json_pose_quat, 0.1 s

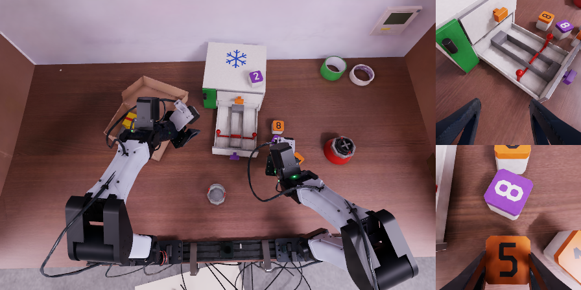R 299 -185 40, 58 -7 -81, -11 -99 1, 40. L 383 108 151, 42 -66 -62, -85 -53 0, 48. Camera 29 34 894, 36 -1 -93, -2 -100 0
{"right": {"position": [0.299, -0.185, 0.040], "rotation": [0.020, 0.950, -0.050, 0.306], "gripper": 0.040}, "left": {"position": [0.383, 0.108, 0.151], "rotation": [0.209, 0.789, -0.436, 0.380], "gripper": 0.048}}

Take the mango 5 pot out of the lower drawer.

{"right": {"position": [0.298, -0.185, 0.038], "rotation": [0.020, 0.951, -0.049, 0.305], "gripper": 0.060}, "left": {"position": [0.383, 0.108, 0.150], "rotation": [0.209, 0.789, -0.436, 0.379]}}
